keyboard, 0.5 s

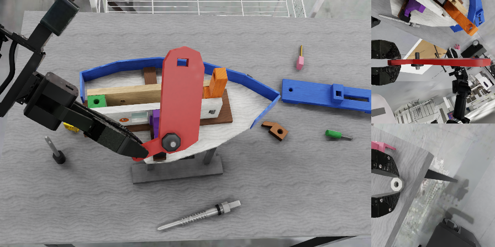R 579 852 161, -14 97 22, -84 0 -54, 27. L -22 550 200, 84 45 -32, 18 -77 -61, 9. Camera 867, 8 91 40, 100 -8 0

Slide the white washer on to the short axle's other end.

R> r43 s1 x27 L> x9
